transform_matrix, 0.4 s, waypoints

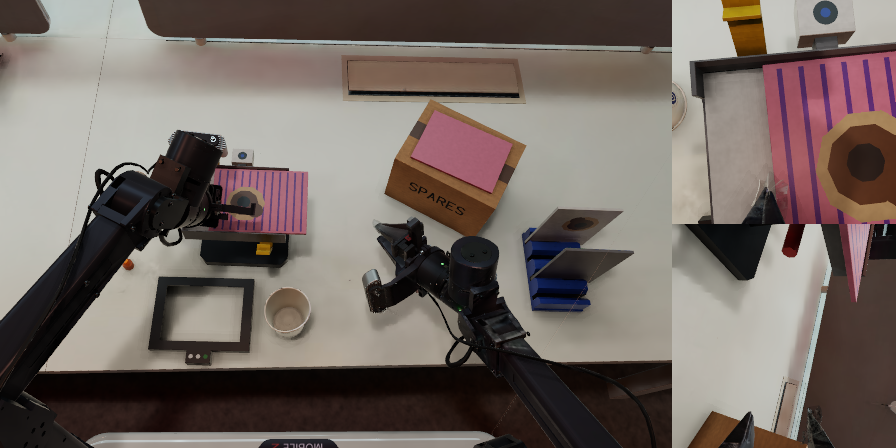R 348 -138 158, 69 60 -40, 33 22 92, 27. L 394 135 175, 47 -7 -88, -13 -99 1, 0. Camera 8 -11 957, 41 -6 -91, -2 -100 6
right matrix: -0.638 0.334 0.693 0.348 0.768 0.223 0.600 -0.138 0.046 0.916 -0.399 0.158; gripper: 0.027
left matrix: 0.875 -0.134 0.466 0.394 -0.116 -0.991 -0.068 0.135 0.471 0.006 -0.882 0.175; gripper: 0.000

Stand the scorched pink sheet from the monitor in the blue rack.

right matrix: -0.780 0.114 0.615 0.354 0.625 0.095 0.775 -0.078 0.030 0.989 -0.145 0.166; gripper: 0.028
